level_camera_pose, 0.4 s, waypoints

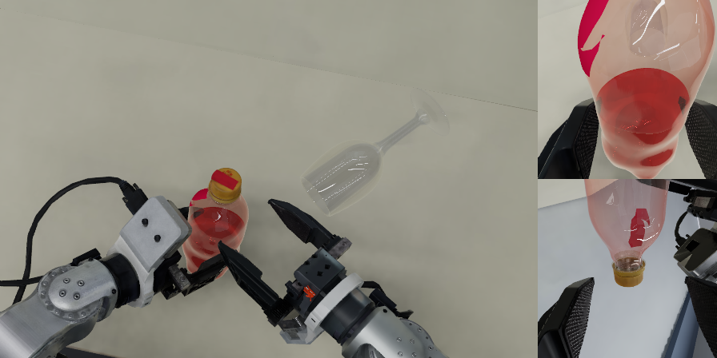R -14 668 135, -71 11 69, -68 -35 -64, 66. L -61 748 145, 73 50 47, 60 -13 -79, 55. Camera 847, 0 96 27, 100 0 0
R496667284429511569432465436066 L485687286573550547560487421055

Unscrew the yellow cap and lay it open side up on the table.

R498665285430510571431466436066 L485686287574548547560486421014
